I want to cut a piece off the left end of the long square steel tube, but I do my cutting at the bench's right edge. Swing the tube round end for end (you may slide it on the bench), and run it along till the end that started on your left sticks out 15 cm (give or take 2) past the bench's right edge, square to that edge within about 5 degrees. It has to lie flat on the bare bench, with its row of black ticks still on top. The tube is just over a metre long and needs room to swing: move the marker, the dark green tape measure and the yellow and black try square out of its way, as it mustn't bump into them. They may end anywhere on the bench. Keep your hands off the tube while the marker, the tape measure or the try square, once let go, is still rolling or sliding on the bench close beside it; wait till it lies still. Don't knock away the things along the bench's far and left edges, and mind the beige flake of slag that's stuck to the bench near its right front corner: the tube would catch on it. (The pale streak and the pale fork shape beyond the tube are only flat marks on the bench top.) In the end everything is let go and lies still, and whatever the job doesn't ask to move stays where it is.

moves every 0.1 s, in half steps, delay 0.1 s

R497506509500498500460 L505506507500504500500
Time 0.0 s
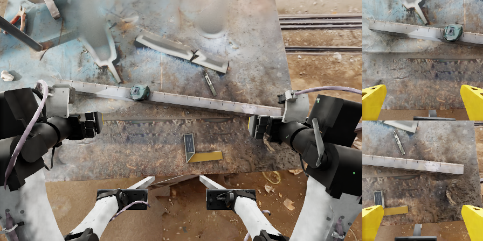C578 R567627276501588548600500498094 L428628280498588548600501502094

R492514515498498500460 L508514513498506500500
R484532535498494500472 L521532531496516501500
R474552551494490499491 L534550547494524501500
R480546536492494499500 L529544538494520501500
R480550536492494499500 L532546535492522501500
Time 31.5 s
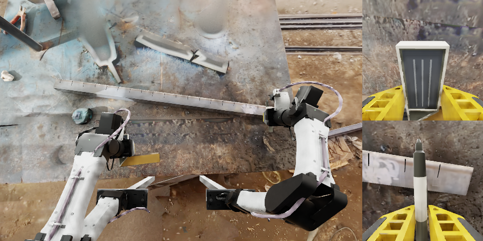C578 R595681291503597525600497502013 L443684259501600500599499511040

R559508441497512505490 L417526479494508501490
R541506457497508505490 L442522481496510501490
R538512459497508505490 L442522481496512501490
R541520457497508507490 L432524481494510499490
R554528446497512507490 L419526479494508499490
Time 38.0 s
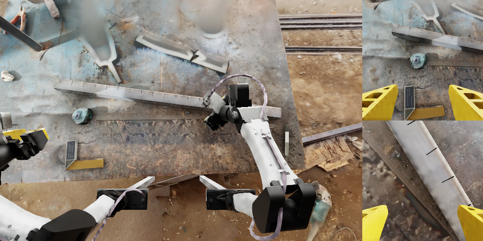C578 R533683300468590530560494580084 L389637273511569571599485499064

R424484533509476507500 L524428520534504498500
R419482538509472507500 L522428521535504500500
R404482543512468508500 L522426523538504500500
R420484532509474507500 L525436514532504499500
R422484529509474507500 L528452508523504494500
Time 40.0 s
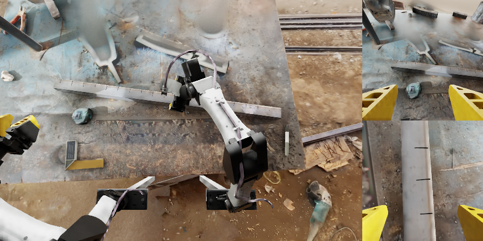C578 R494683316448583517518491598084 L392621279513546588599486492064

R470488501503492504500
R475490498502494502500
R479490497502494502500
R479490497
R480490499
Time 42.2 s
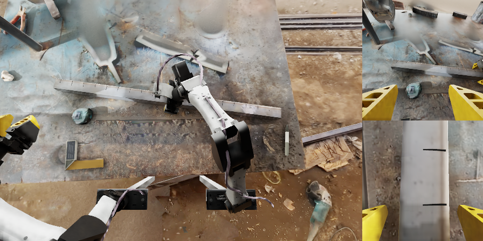C578 R487695316449586507511498599084 L392621279513546588599486492064

R504524501495506495500
R504522501495506495500
R503518504497506494500
R505510505499506494500
R505504505499506496500
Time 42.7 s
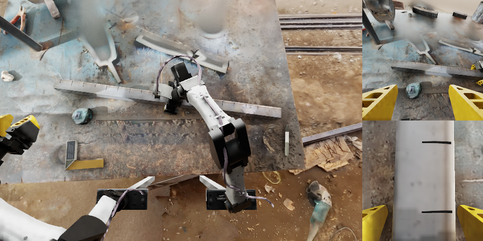C578 R486698316450586505511501599084 L392621279513546588599486492064

R507502505499506496500
R507504503499506496500
R507504503499506496500
R507504503499506496500
R504504501
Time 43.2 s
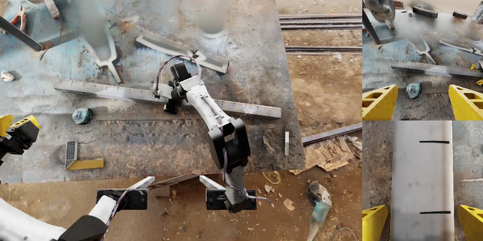C578 R487698316451587506513501599084 L392622279513546588599486493064

hold
hold
hold
hold
hold
R500500498500498500460
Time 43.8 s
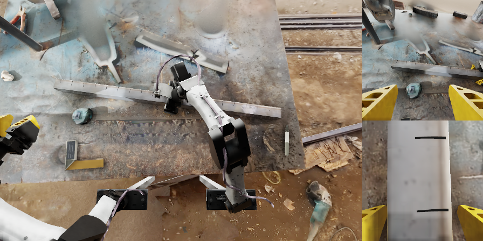C578 R487698316452588506514501599084 L392622279513546588599486493064

R500500498500498500460
R500500498500498500460
R500500500500498500460
R500500500500500500460
R500500500500500500460
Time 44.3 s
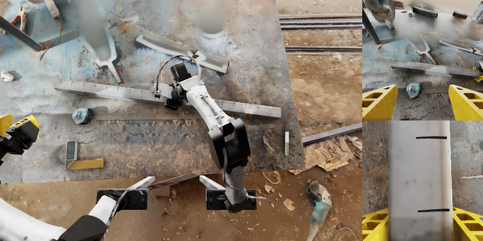C578 R487698316452588506514501599048 L392622279513546588599486493064

R500496500
R500490500
R500478500
R500464500
R498452502
R497438507
R494434513505502505490
R491432518510502509490
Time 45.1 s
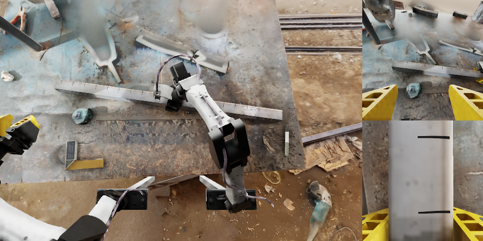C578 R488698314456590502514505599047 L392622279513546588599486493064

R488432522512500510490
R487432520512500510490
R486432523512500510490
R486432523512500512490
R486432523514500512490
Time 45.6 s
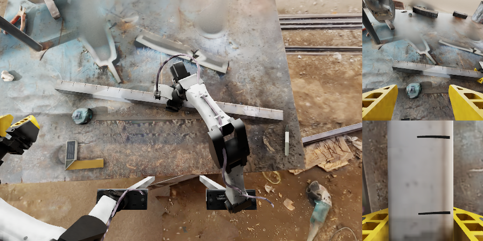C578 R489698314457590501514505599047 L392622279513546588599486493064

R486432523514500512490
R485434521512500512490
R486436523514500512490
R484440523514500512490
R483446519513500514490
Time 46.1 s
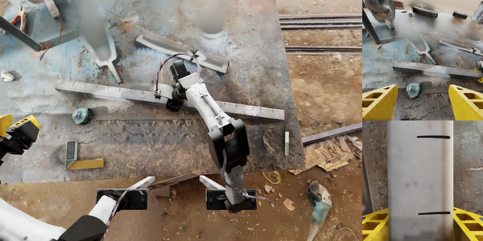C578 R489697314458591502514505599047 L392622279513546588599486493064

R484448515511500514490
R483452509508498513490
R485454505506498513490
R487458504506498511490
R490464504506500509490
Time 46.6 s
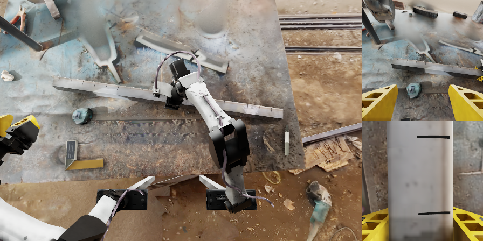C578 R488694315455589504514503599047 L392622279513546588599486493065

R494472503505500505490
R498484502
hold
R502508500
R504510501
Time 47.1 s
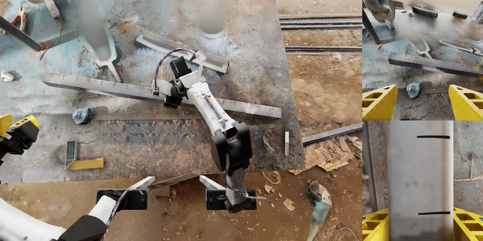C578 R487690316452587506513501599047 L392622279513546588599486493065

R504510501
R502510502
R502510500
R502510502
R504508501
R502508500
R500508498
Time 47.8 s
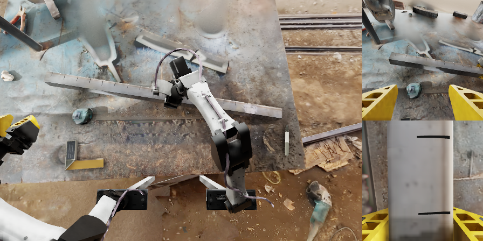C578 R487690316453588506514501599047 L392622279513546588599486493065

R500508498
R495508505
R488506510
R472506525498506500490
R457516534496510501490
R440536539492518499490
R433552536487526496490
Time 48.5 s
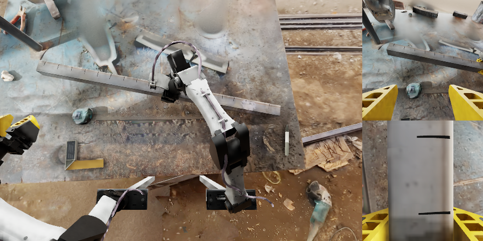C578 R482683324450586514518495598047 L392622279513546588599486493065

R437560535485534494490
R446560540485544492490
R471552543487552492490
R490542548491560493490
R515534550493564493490
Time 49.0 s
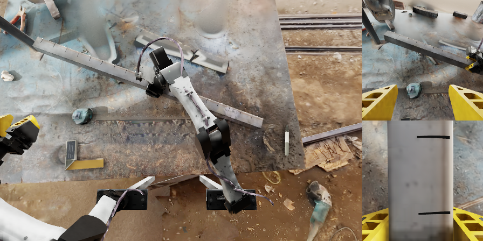C578 R469687329453587519538501592047 L392622279513546588599486493065

R529532554495566493490
R547530561499566492490
R560532565501564492490
R574532569501564492490
R591534570500566490490
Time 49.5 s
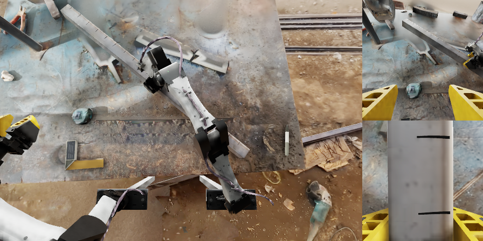C578 R473686337460586531567505574047 L392622279513546588599486493065

R603538570500568486490
R609538569502570486490
R610536565502570486490
R610536561501568484490
R608536553501568484490
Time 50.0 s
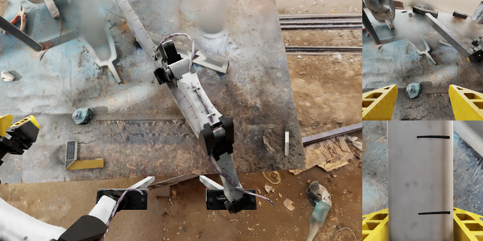C578 R486687345471587539587507549047 L392622279513546588599486493065

R607534547503568481490
R604532539503568481490
R605530533505568481490
R605528523503568479490
R610530514502570477490
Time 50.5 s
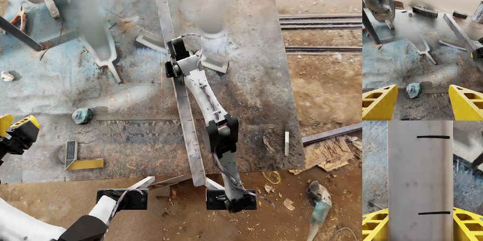C578 R498688350485588544599510514047 L392622279513546588599486493065

R614528503502572475490
R617524495502574473490
R617508486504574475490
R617484486510574474490
R619472482510576474490
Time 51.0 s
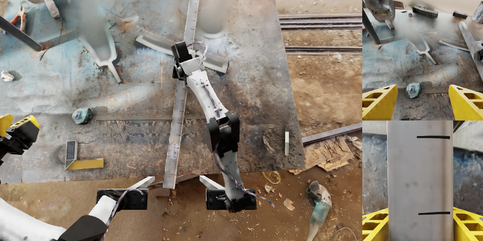C578 R508696348501591540598508480047 L392622279513546588599486493065

R619466474510578474490
R620466468510578474490
R622470463509578472490
R623472459507576470490
R622474455507576468490
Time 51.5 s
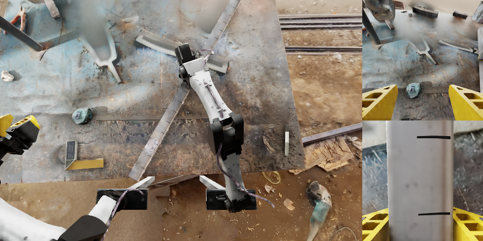C578 R518694342515593534584506446047 L392622279513546588599486493065

R622476453507574468490
R619480449507574468490
R619480447507572466490
R616480444504572465490
R616482442504570465490
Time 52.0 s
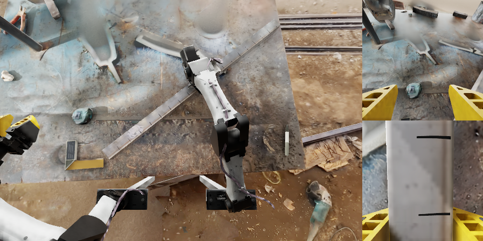C578 R528693334527594522558503419047 L392622279513546588599486493065

R614482442506570464490
R612486443504566465490
R611492439502564463490
R598490453502546463490
R592498456502538461490
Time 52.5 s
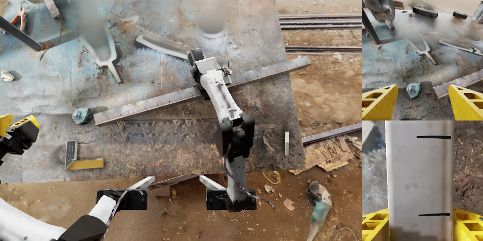C578 R538694326532594509523501403047 L392622279513546588599486493065

R584502455498530462490
R578500456495522460490
R575504461496518462490
R573506463496514462490
R573506465494514463490
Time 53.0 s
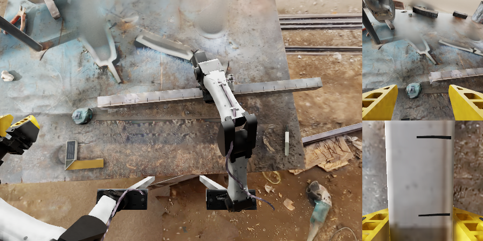C578 R541696323535594504510501400047 L392622279513546588599486493065

R574506467494512465490
R570508470494510465490
R568514468492508465490
R565512467492506465490
R562512469490504465490
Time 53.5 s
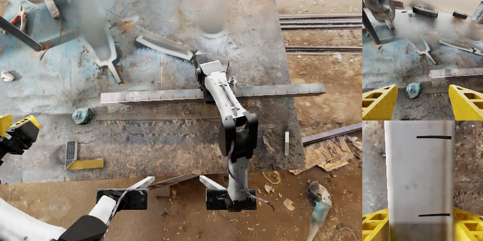C578 R543698323536593504505502400047 L392622279513546588599486493065

R561510467490504465490
R561510467490504465490
R561510467490504465490
R561510467490504465490
R561510467490504465490
R561510467490504465490
R560510472490504467490
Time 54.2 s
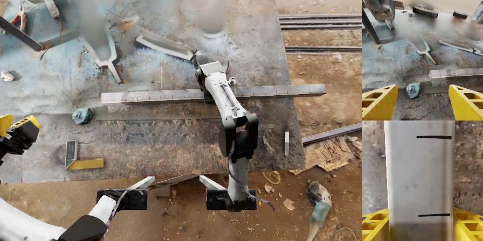C578 R543698322536593504505502400047 L392622279513546588599486493065

R558508480492502467490
R555508487494500466490
R551508491495500468490
R548506494497498468490
R546506498497498468490
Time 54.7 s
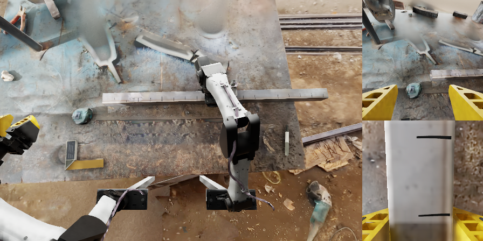C578 R544698319536593501503500400047 L392622279513546588599486493065

R545506501499498470490
R543506503499498470490
R539504504500496474490
R535504504500496476490
R531504505498496478490
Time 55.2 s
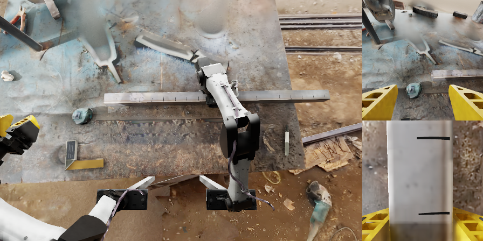C578 R546698319541591500502499400047 L392622279513546588599486493065

R525504506499496482490
R521504505499496484490
R515504506500496488490
R507506505499498492490
R503506504
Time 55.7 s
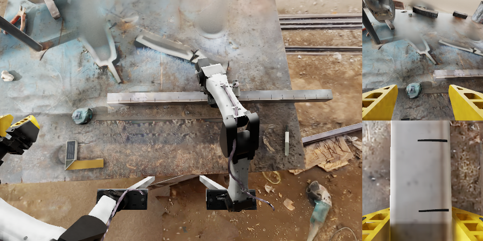C578 R550698319548588501502499400047 L392622279513546588599486493065

R498506502
R494506503
R492506501
R492506501
R490506502
